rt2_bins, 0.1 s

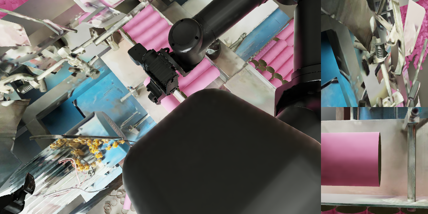R 262 -101 417, -12 1 -99, 0 -100 -1, 49. L 359 428 454, 75 -33 -57, -38 -92 2, 107. Camera 143 14 1094, 14 -12 -98, -64 -77 0

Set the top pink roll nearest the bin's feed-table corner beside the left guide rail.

0 129 128 117 128 128 128 165 128 128 128 128 128 128 0
